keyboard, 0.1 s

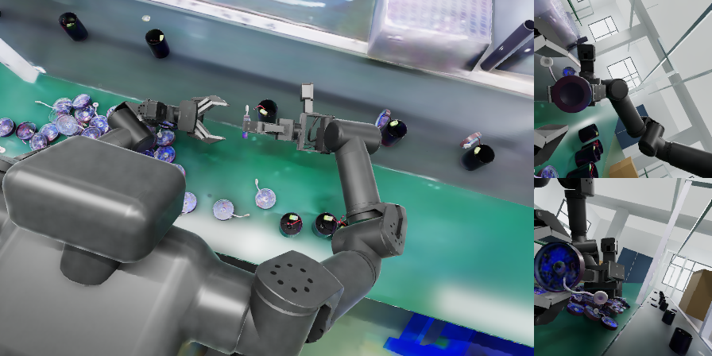R -41 760 371, -100 -4 8, -1 92 39, 60. L -98 757 383, 97 -14 -21, -14 40 -90, 81. Camera 921, 1 96 29, 100 -1 0

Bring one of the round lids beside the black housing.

R> a2 r1 w1 k1 e1 x41 L> r1 s1 e1 x1
